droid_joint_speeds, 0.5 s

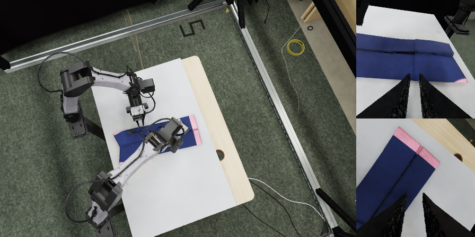R joints 29 121 98 -48 9 -4, 436 -41 80, 35 1 -94, 48 -86 17, 33. L joints -2 114 64 -48 55 91, 302 100 48, -12 -82 -56, -99 6 11, 20. Camera 383 -209 1218, 8 23 -97, 94 -33 0

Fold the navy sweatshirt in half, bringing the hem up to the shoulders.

[-0.33, 0.30, 0.34, 0.02, -0.66, -0.75, 0.66, 0.00, -0.02, -0.03, 0.02, -0.01, -0.02, 0.79]
